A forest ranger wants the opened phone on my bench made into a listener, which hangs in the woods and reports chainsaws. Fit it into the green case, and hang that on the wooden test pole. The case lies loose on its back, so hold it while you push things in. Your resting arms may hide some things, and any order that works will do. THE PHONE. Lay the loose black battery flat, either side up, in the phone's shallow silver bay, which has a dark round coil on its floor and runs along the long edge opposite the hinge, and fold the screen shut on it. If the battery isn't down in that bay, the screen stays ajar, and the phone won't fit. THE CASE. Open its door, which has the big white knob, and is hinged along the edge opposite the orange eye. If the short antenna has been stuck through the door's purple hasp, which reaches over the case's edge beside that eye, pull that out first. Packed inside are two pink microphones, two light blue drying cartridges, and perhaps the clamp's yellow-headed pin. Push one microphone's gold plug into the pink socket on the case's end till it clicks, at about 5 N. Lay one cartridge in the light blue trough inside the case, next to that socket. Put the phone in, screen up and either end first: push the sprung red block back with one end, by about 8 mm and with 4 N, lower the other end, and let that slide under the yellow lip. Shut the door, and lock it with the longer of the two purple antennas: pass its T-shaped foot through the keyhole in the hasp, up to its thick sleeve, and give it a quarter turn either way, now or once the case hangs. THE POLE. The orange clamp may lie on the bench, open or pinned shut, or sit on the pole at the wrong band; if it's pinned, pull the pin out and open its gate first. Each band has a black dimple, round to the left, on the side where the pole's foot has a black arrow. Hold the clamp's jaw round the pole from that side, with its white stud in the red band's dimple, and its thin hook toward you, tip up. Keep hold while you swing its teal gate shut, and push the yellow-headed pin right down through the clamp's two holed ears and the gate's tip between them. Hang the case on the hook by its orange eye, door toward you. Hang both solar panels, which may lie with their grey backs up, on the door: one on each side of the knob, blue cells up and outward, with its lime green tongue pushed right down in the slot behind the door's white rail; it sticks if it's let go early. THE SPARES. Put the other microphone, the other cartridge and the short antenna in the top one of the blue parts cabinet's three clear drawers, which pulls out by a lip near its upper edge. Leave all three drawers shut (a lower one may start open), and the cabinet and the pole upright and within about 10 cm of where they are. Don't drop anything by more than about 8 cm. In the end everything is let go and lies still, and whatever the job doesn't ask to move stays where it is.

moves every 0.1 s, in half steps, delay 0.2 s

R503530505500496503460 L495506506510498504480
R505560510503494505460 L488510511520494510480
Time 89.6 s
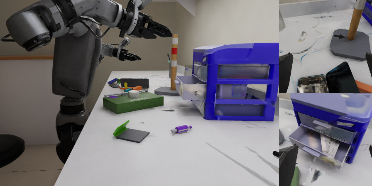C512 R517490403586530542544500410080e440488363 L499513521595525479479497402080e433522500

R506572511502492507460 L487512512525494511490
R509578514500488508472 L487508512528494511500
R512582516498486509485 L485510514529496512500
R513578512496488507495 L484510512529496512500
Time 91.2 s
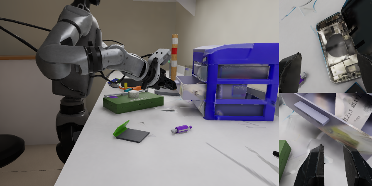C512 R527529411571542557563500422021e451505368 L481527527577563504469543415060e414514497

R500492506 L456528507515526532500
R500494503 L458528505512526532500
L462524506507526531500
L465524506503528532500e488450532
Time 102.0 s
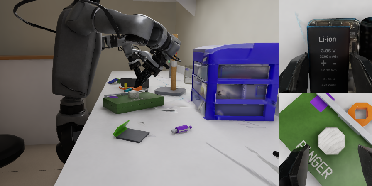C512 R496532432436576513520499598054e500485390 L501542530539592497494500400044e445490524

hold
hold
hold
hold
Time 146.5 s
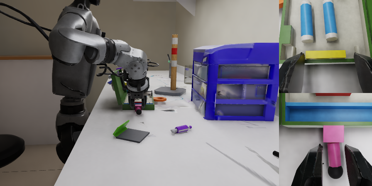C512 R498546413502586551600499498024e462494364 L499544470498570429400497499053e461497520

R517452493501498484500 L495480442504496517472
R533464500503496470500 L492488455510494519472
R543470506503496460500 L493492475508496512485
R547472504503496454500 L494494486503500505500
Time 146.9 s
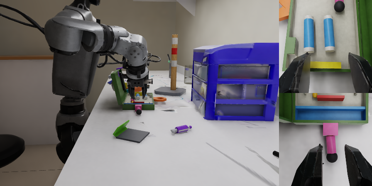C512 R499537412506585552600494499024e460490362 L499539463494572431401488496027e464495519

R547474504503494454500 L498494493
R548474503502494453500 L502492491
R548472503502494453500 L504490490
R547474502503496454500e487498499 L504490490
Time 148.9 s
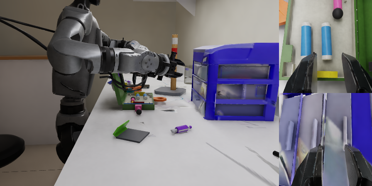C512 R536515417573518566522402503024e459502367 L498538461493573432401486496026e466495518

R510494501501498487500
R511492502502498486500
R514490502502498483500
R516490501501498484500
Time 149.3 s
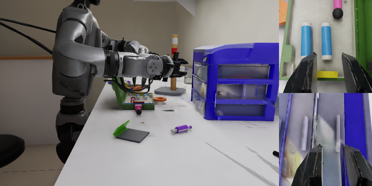C512 R539514417574510567511401502024e462504368 L498538461493573432401486496026e466495518

R516490501501498484500
R511492499501498487500
R506496500501500493500
hold
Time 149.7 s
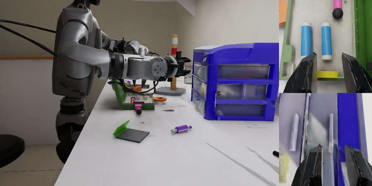C512 R541512417573502568501400502024e464505369 L498538461493573432401486496026e466495518

R501496501
R501496501
R501496501
R500496500
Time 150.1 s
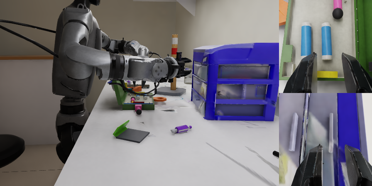C512 R542512417573501568500400501024e465505370 L498538461493573432401486496026e466495518

hold
hold
R512500511500498500500 L500516492
R521500519 L498528485500498500500
R524506518 L495534485
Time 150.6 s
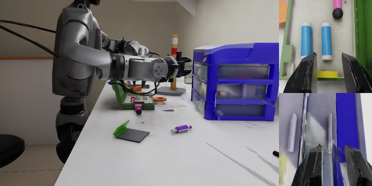C512 R542511418573500568499400501024e466506370 L498538460492572431401486496026e466496518

R518512513 L495532490
R516510512 L497528492
R515506510496500502500 L496526496
R512506508 L496524496
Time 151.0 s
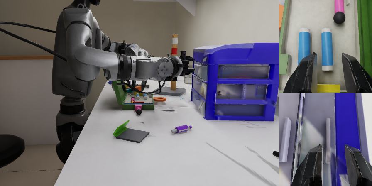C512 R545512421572499569498400501024e469506372 L498542457493572431401486496026e467498516

R509504505 L494520498
R510504506 L494520495
R510502509 L493520496
R509504508 L494518495
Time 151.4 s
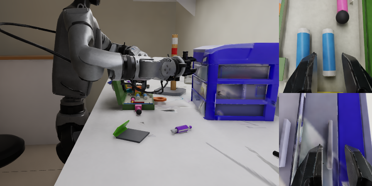C512 R547512423572500569499400502024e471507373 L498545456493572431401486495026e468500515

R504504504 L494514500
R503504500 L496510502
L495508503
L495508503
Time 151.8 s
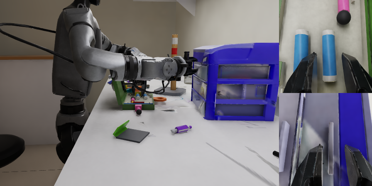C512 R548512424572501569499400502024e472507374 L498547455493572431401486495026e468501515

R501500501500500500476 L495508503503498503474
R501500501500500500476 L495508503503498503474
R501500501500500500489 L496506502501500501487
L496504502501500501487
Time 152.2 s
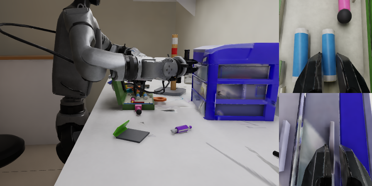C512 R549513424572501569499400502008e472507374 L498547455493572431401486495014e468501515

L496504502501500501487
L496504502
L496504502
L496504502
L496504502
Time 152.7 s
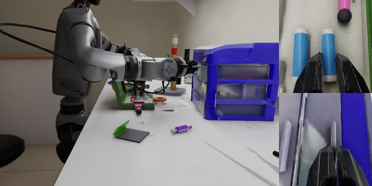C512 R549513424572501569500400502005e471507374 L498547455494573431401487495014e468501515

L496504502
L496504502
L496504502
L496504502
L496504502
L496504502
L496504502
L496504502
L496504502
L496504502
R472500502 L496488502
R444500503 L496474502
R425498503 L499460501
R424498502 L504448496
R424498502 L505460494
R429498501 L504476496
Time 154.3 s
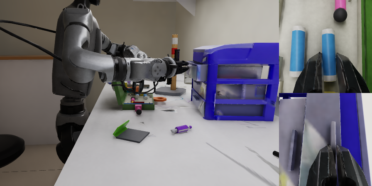C512 R540513424573501569500400501005e464508372 L497544456493574433401485494014e468499515

R451496501 L505486497
R459496501 L507486498
R462498501 L507486498
R462498501 L508486497
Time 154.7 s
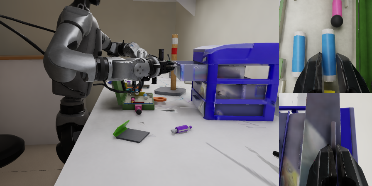C512 R529513425572501569500400501005e454507370 L497542455493574433401485494014e468498516

R469500502 L505490497
R476500500 L503494497
R479500500 L501496499
R479500500
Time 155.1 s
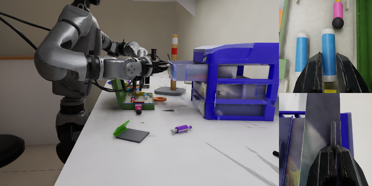C512 R523513425572501569500400502005e450506369 L497541455494573432401486494014e468498516

R479500500
R483500501
R484500499
R482500500
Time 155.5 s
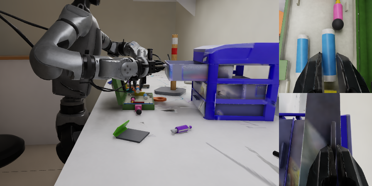C512 R521512425572501569499400502005e447505369 L497540455494573432401486494014e468498516

R484502499
R490502499
R494502500501498501516
R494502500501498501516
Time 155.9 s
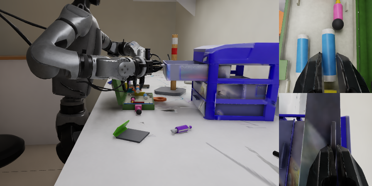C512 R519512425572501569499400502005e446505369 L497540455494573432401486494014e468498516

R493504499503500503511
R493510499
R493510499
R496506502
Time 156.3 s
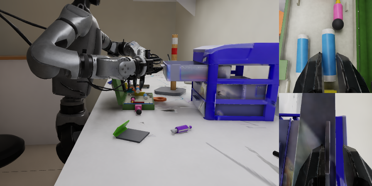C512 R519511425572499569497400502019e446505369 L497540455494573432401486494014e468498516

R496504502
hold
hold
hold
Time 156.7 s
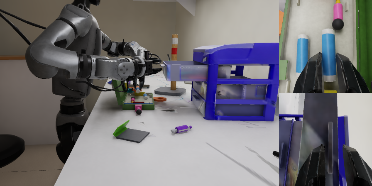C512 R518512425572500569499400502019e445504369 L497540455494573432401486494014e469498516

hold
R485502487 L509472502
R470502473 L516444506
R468498469 L516436506
R479462454503512503500 L517426507
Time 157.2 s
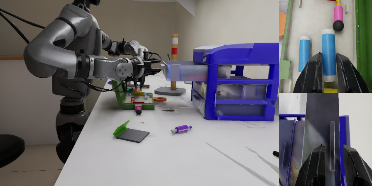C512 R517513424573501568500400502019e443503369 L499537455494573432401487495014e469496516

R485432436506524511500 L522412509
R494432438508528515500 L531414514
R504446447509524514500 L535426518500494503490
R507464456508522512500 L538436520500492503490
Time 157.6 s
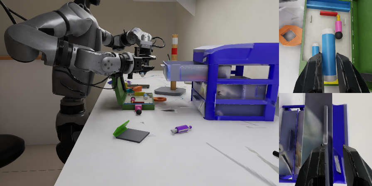C512 R512509415578506562507400500019e435494367 L503522456494573432401488496014e473489516

R506482457508522515513 L543438512501492501490
R508492458509522516513 L550438504503492500490
R508500458511520518507 L552444501504492498490
R506506460510520519500 L557460487507490498490
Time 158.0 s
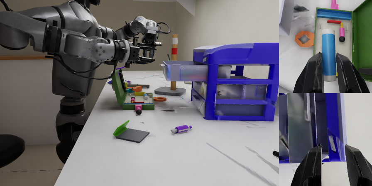C512 R512503407585511551516402493027e430487367 L509509458495573432401489495014e477482513

R508512461511520521500 L563472471508488497490
R509516463511518521500 L562480464508488497490
R511520464511518521500 L562494461508486494490
R509524463510518522500 L560506454508486494490
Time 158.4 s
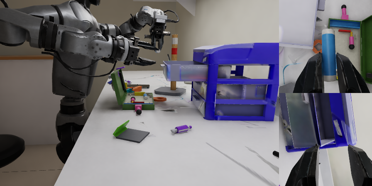C512 R513504401589518542527405483031e428485368 L518501453499575434401492493014e485476506

R511526464510518522500 L558512450509486492490
R511528464510518522500 L558516450509486492490
R511530464511518523500 L557520449511486491490
R509530465511518523500 L555522450511488491490
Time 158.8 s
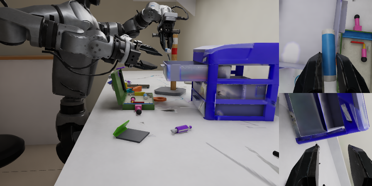C512 R514508396590526536537411473031e428485367 L526501443503578437401495489014e491474495

R512536462513520528500 L541536475507490493490
R513540458516522530500 L527552500504492496490
R516546455516522533500 L513560509503496497490
R514546454518522534500 L507556504
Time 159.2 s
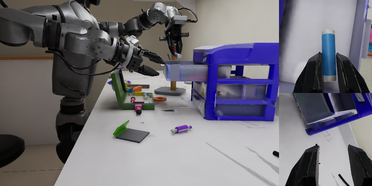C512 R516514391587539529548422460031e431486366 L533508435508580440401498483014e494477485

R514548454519524536500 L507542501502500494490
R512546454520524534500 L507530501504498496490
R510544456520524534500 L504520501
R510544456520522534500 L503516500
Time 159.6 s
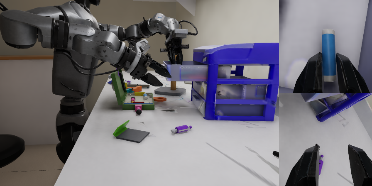C512 R519522385581553525557439444031e437487364 L534516435509580440402498483014e494482486

R512542457520522534500 L501510499503502497514
R510542456520522534500e540492488 L503506500503500497513
R509540457519522536500e542490489 L503504500503500497509
R508536458520522534500 L501504501
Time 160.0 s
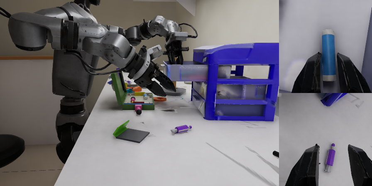C512 R520529381573564525560457432031e442488362 L534518435510580440402499482020e494483486

R507522468513516522500
R504518469511516521500 L501504501
R505514470510514519500 L503502503
R510514468511514518500
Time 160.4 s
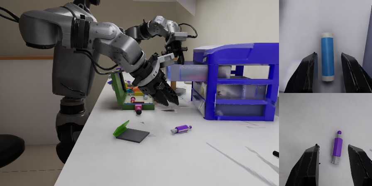C512 R521535376562574527559479422031e449487361 L534518435510580441402500483025e494483486

R507510474508510512500
R506506476506510511500
R506504476505510512500
R509504475505510512500
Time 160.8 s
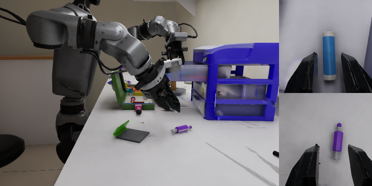C512 R521538374556578529556490418031e453487361 L534518435511580441402500482025e494483486

R509506475508510512500
R506506476506510511500
R506502478502508507500
R506496484
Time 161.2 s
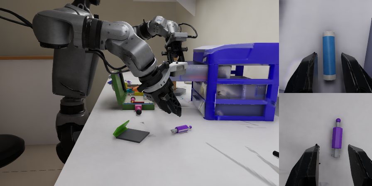C512 R522539372551580531554498416031e455487361 L534518435511580441402500482025e494483486

R506492487
R509490487
R509490487496502496500
R509490487496502496500
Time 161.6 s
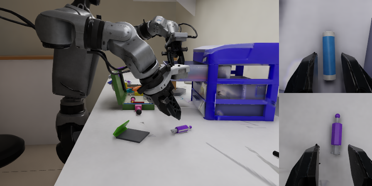C512 R521540371549581531552501415031e457487361 L534518435511580441402500482025e494483486

R509492490
R507494493
R504496496
R501496499
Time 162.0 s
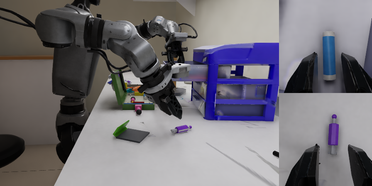C512 R522540370550581530552500414031e457487361 L534518435511580441402500482025e494483486

R501498499
hold
hold
hold
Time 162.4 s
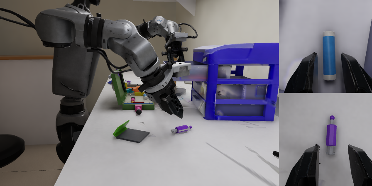C512 R523539370551581530551500414031e457488361 L534518435511580441402500482025e494482486

hold
R506516505500504500500 L497470500
R512530508500506500500 L494440498
R512536508501508501500 L493434499
R506540505502506504500 L475438504496502507500
R506540505 L457442510495504512500
R504534504 L452446508495506512500
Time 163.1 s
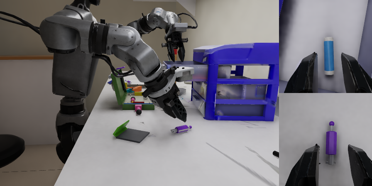C512 R526543372552580529549500413031e459491362 L533508435511581442402501482025e494477486

R503526503 L437468508495508514495
R503520503 L424486513495510517495
R503518505 L413494516495510520500
R500514506 L437498511497508516500
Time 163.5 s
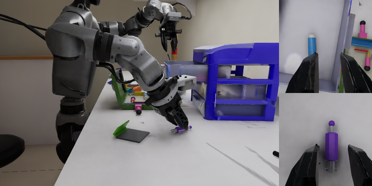C512 R527548372552581528548500412031e461493363 L524501438503580440401494486021e493474490

R499508504 L438510509497508516500
R500504503 L433520512495508517500
R500502503 L423526517494510519500
R499502504 L447514512495508512500
